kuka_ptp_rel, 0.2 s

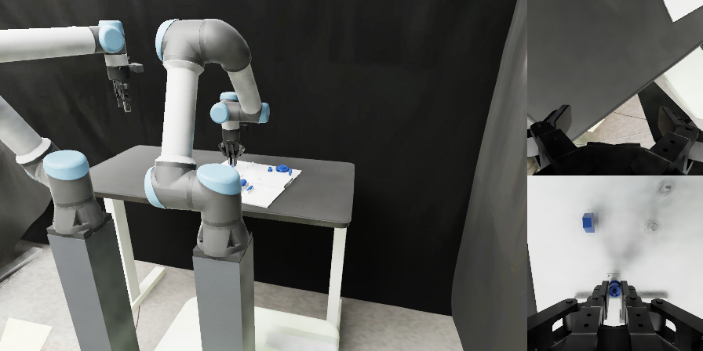R joints -177 -66 108 -132 -90 14, 556 -91 55, 0 0 -100, -20 -98 0, 12. L joints -204 -118 115 -88 -89 18, 330 253 326, 2 1 -100, -67 -74 -3, 85. Camera -807 -576 585, 90 22 -38, 24 -97 -1

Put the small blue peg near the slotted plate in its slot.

R: PTP_REL {A1 0.00, A2 0.05, A3 -0.05, A4 0.00, A5 0.00, A6 0.00}
R: GRIP(0.0)
